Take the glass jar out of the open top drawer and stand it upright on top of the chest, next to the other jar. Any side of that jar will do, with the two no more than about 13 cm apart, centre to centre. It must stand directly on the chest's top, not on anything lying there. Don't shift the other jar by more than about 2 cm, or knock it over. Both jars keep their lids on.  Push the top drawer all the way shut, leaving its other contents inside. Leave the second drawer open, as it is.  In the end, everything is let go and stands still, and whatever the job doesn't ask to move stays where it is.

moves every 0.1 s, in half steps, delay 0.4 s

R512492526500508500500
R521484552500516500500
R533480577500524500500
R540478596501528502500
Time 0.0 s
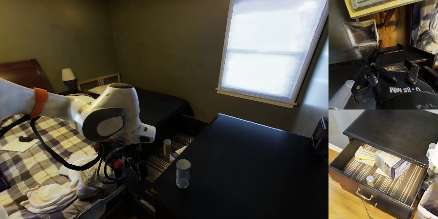C527 R474626359501600498435502576088e393523278

R545484603501530502500
R547488604501530504500
R547492604501530504500
R549494603501530504500
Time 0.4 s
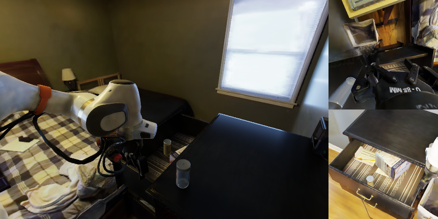C527 R476624364502600498441503581088e396523281

R550496605501530504500
R550498605501530504500
R549500603500532504500
R549500603500532504500
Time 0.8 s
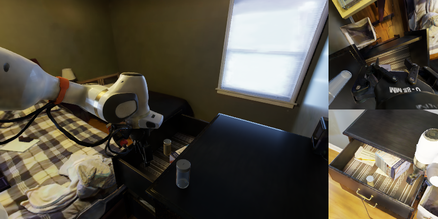C527 R481622375502600499451502587088e403521290

R548500602500530504500
R547498598498530505500
R548498595497530503500
R548498595497530503500
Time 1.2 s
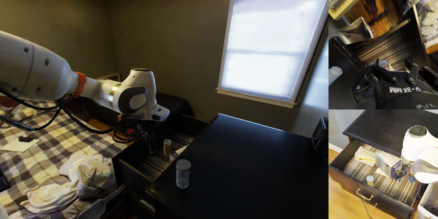C527 R486622389502600500464501593088e412521300

R548498595496530501500
R549498597494530502500
R549502597494530502500
R547504598494530502500
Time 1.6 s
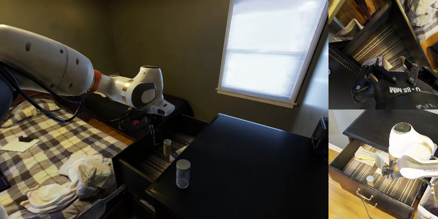C527 R492622403501600501478499598088e421524310

R548516595496530501500
R547524591496528501500
R538522567496520501500
R533530554494516502500
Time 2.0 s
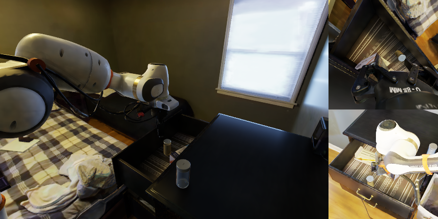C527 R498622418500600502494498600088e430530321

R528532541494514500500
R526530535496512500500
R520522525496508500500
R517520517495506498500
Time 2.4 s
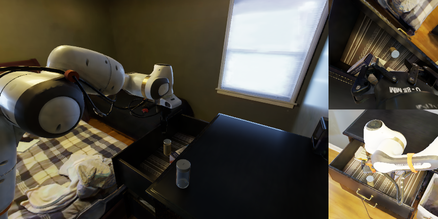C527 R503625429500600502505498600088e437536329

R515518512495504498500
R514518510
R512518508
R514516508
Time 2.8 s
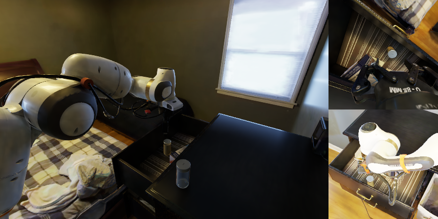C527 R505631435499600502511498599088e440541335

R513516506
R513516506
R513516506
R512512508
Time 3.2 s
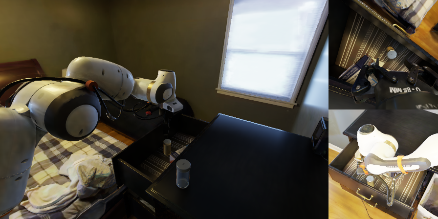C527 R506633436499600501511499599088e441542336

R511508507
R511504507
R513502506
R512500504
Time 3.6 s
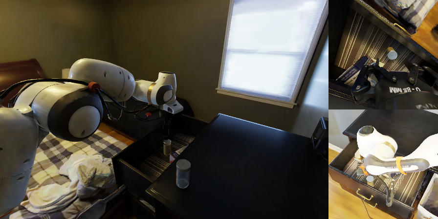C527 R506636436498600500511500599088e442543337

R512500504
R510500505
R507502506
R504502505
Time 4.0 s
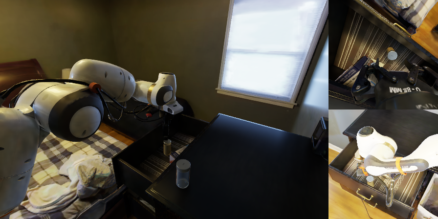C527 R506636436498600500511500599088e442544337

hold
hold
hold
hold
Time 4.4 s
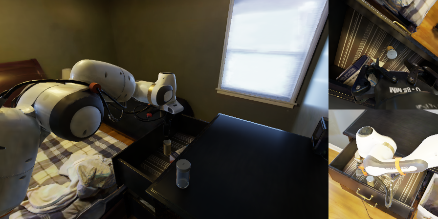C527 R507636436500600500512500599088e442544338

hold
hold
hold
hold
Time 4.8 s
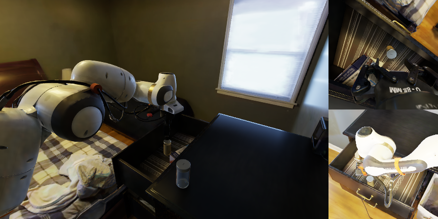C527 R507637437500600500512500599088e442545339

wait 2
R495522504
R494544513
R495566515
R495578515
R497564510
R500554504
R500542500
R499536498
R499526496
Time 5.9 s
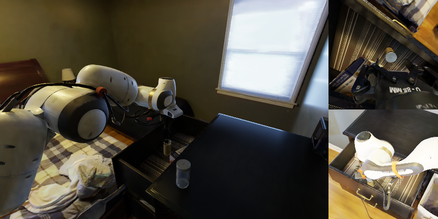C527 R507643438499600499512501599088e443547341

R499524496
R499522496
R499522496
R499522496
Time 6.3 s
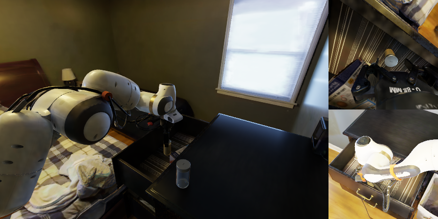C527 R507651439499600499512501599088e445550343

R499524496
R497524497
R496520495
R496514495501500497460
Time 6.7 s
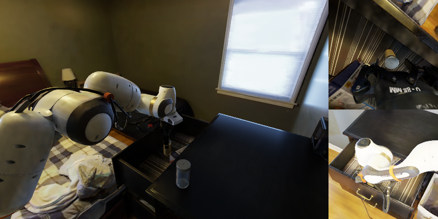C527 R507654439499600499512501599088e445551343

R498508494501500497460
R498504494502500499460
R498504494502500499460
R498504494502500499460
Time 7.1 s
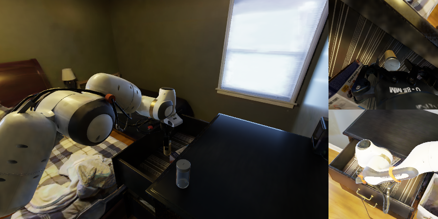C527 R507656439499600499512501599088e446552344

R496502495500500500460
R496500495500500500460
R496498495500500500460
R496498495500500500460
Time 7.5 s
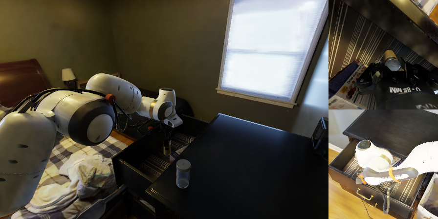C527 R507657439500600500512500599054e446552344

R496498495500500500460
R496498495
R497498497
hold
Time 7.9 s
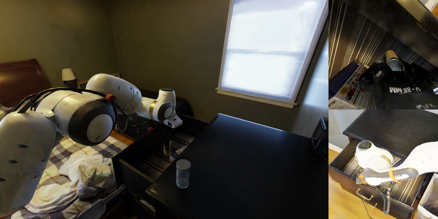C527 R507657439500600500512500599044e446551344

hold
hold
hold
R501466497
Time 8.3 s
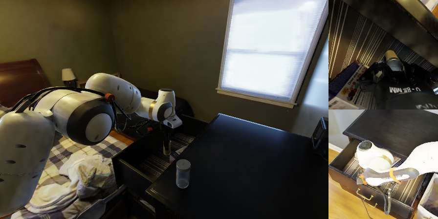C527 R506657439500600500512500599044e445551343

R504434494
R506394476
R508366459
R509356439
R511356426
R511366415500498506490
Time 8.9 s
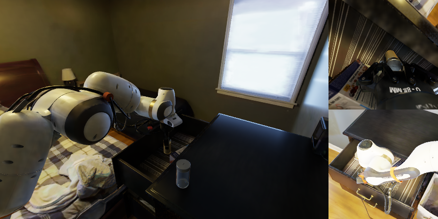C527 R507654439501600500512499599044e445549342

R511374409500496506490
R509378409500496506490
R507380410500496506490
R506378412500496506490
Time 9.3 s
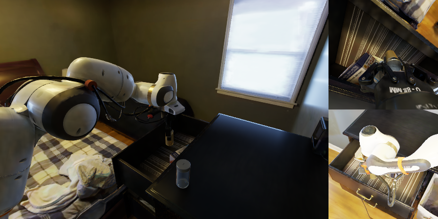C527 R510636433503600500513500599044e441542336

R509378414500496506490
R504414441500494506490
R498450467502494506490
R495484491502494506490
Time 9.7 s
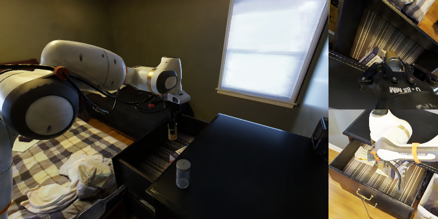C527 R513617420503600500514500599044e437534327

R494502502500494506490
R495506504500494506490
R498502505500496506490
R500498506500496504490
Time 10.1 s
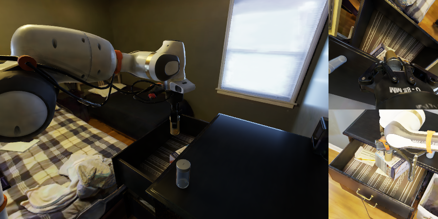C527 R515601409503600500514500599044e432530320

R502498506
R505496507
R507496506
R507496506
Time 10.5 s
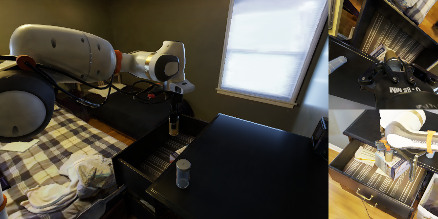C527 R514602408501600500513500599044e432529319

R504498505
hold
hold
hold
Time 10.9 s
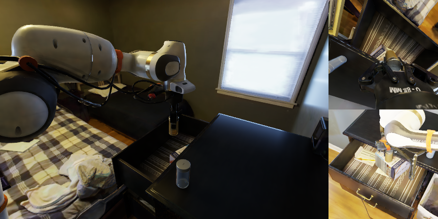C527 R514602409500600499512501599044e433530320

hold
hold
R505500475500486500490
R511500449500470500490
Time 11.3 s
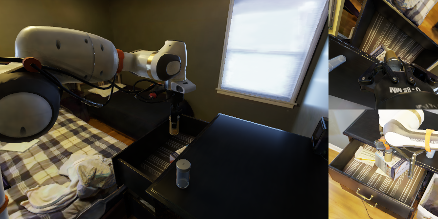C527 R514601409500600499512501599044e434530320

R517500425500458500490
R515500409502452499490
R509498403502450499490
R505498404504448499490
R504500407504448499490
R505502409503446497490
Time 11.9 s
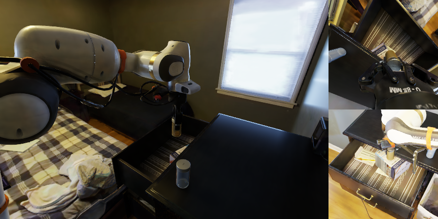C527 R517602405499600499497501600044e434530319

R507504410505446496490
R507504410505448496490
R507504410505448496490
R508504412505448496490
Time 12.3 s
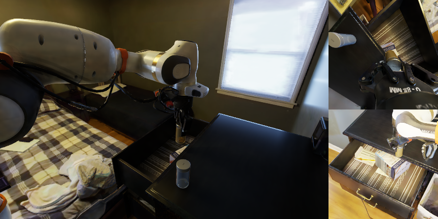C527 R521601392498600498471501596044e431527313

R502504435505462496490
R501510444504474494490
R499516451504480494490
R500520455504484494490
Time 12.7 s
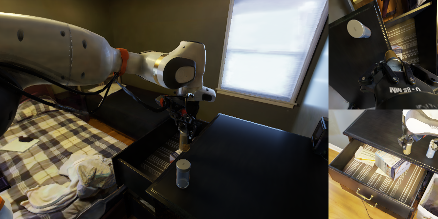C527 R523601379497600498446501584044e429525309

R501526461504490494490
R498526471504494494490
R497526480504496494490
R494524485504498494490
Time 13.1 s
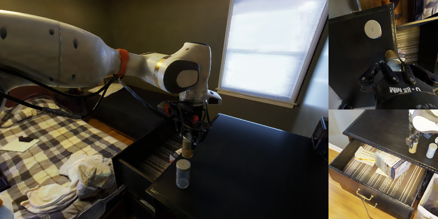C527 R525602372497600498434500575044e427524306

R495518487504498494490
R495518487504500494490
R495518487504500494490
R496518489504500494490
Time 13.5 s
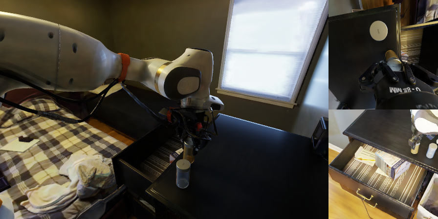C527 R526605368497600498432500573044e426524305

R494514489504500494490
R496508489504500494490
R496504489504500494490
R497502491504500494490
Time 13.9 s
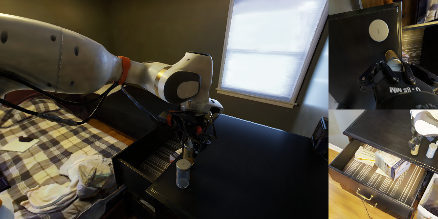C527 R526607368498600498432500573044e426524305

R497502491504500494490
R497502491504500494490
R492502490
R491502493
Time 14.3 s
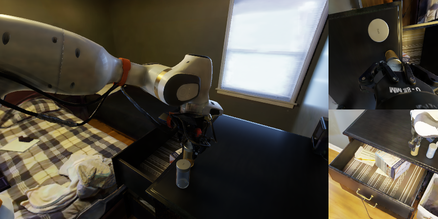C527 R525609368498600498432500573044e426524305

R492502496
R496502500
hold
R501502504
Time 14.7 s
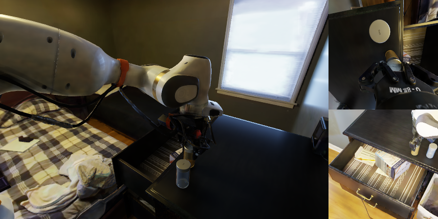C527 R526609367500600499432500573044e425524304

R504500505
R504500505
R504500505
R504500505
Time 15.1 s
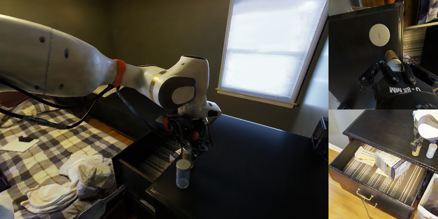C527 R525609366500600500432500573044e423523303

R503500503
R505500502
R505500502
R505500502500500500536
R505500502500500500536
R503500503500500500536
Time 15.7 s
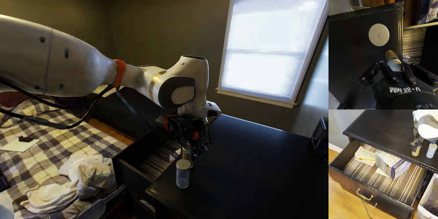C527 R524609366500600500432500573044e423523303

R503500503501500502529
R501466502499500503520
R500432500499500503511
R486400507496500501500
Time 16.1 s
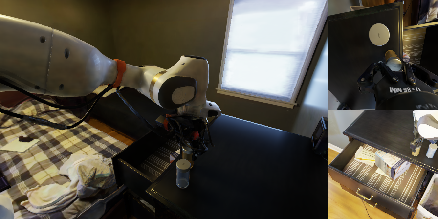C527 R525609367501600500432500573056e423523303

R470382516
R445408531492498495500
R427440540485498488500
R416474544481500484500
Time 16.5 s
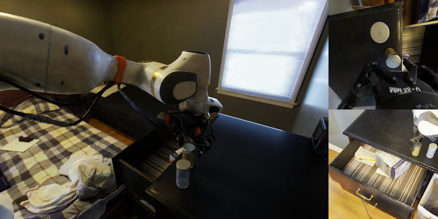C527 R526604368501600501432500573081e423523303

R413496543476500481500
R413514536475500479460
R415522529477500479460
R418526526477500479460
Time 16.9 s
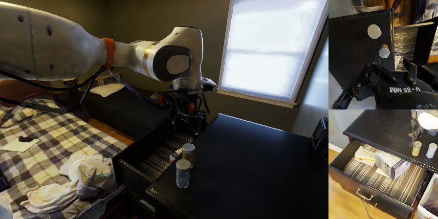C527 R520591374504600499430503571080e421523303

R422528525478500476460
R426530525479500473460
R429534526479500473460
R431536528481500473460
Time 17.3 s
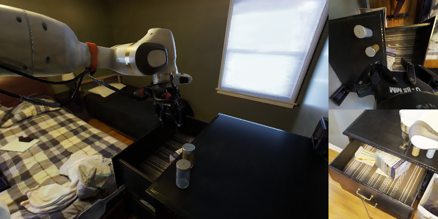C527 R508592385512599490428515568064e418522304

R435538531481500473469
R438540534481498473479
R439540536482498475488
R439542537480500475500
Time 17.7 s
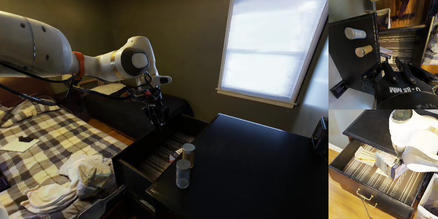C527 R497596392521596481429528565027e415522306

R440540535480500475500
R441536537479500473500
R443532541479500473500
R444530544479500473500
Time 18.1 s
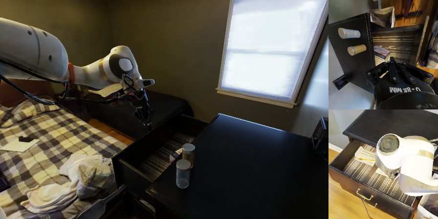C527 R486602400531592475431540560001e414523309

R443528549479500473500
R444528551480500475500
R445528552482500475500
R447532554482500475500
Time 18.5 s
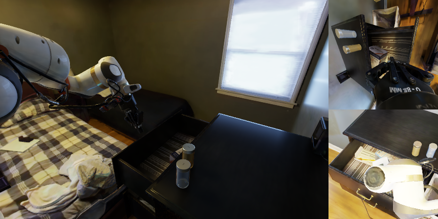C527 R476609406540586468434551555001e416524315

R450534555482500475500
R453544552482500475500
R459552549482500475500
R472564538488500479500
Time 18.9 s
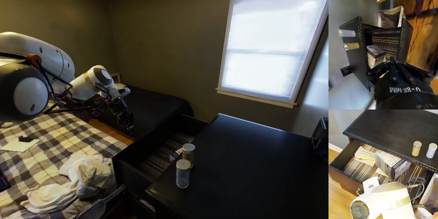C527 R466614413549578462438562548001e418528325

R481574530494502485500
R501576515498502490500
R518574502501504491500
R539558485502502493500
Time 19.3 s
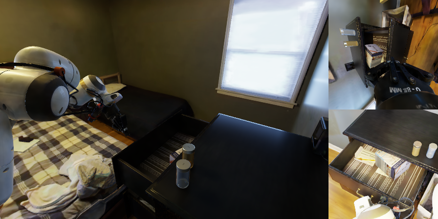C527 R456624421558568456444573539001e419536339

R556544473504500492500
R563522462504500494500
R564504455504498494500
R569492449506498493500
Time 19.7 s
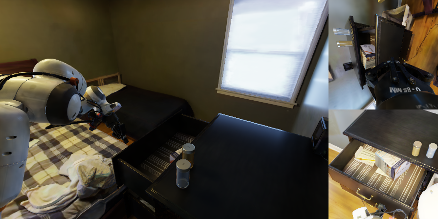C527 R454637423559565453446576537001e421542346

R572482441506496493500
R577478433504494494500
R586476421502494493500
R600476412500496494500
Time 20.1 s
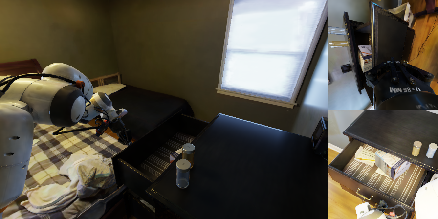C527 R462644419558565451447576538001e423543347

R608476405499496492500
R609476404499496492500
R608476405499494492500
R602476407500494494500
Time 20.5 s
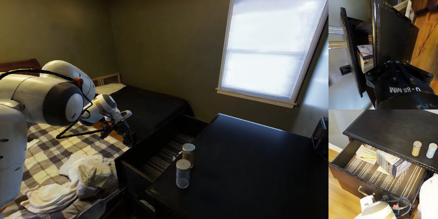C527 R468644416558566453447575540001e425540343

R598476408498494494500
R595476411498494494500
R595476411498494494500
R595476411500494494500
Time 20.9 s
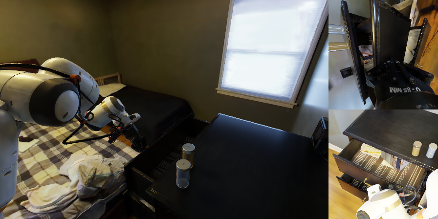C527 R483644405558566453448575540001e427536336

R591476413500494494500
R570476429500494494500
R563476434498494494500
R552476440498494494500
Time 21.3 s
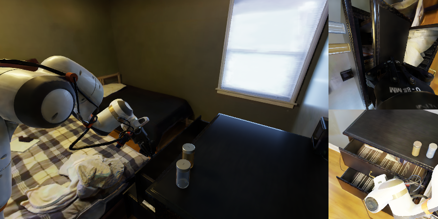C527 R495644396558566453448575540001e428534331

R547478444498494494500
R538478452498494494500
R536478453498494494500
R535478455499494496500
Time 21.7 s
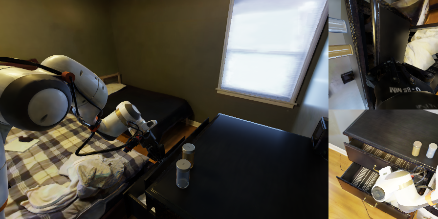C527 R504644389558566453448575541001e429532328

R533478456499494496500
R533478456499496496500
R530478459498496494500
R530478459498496494500
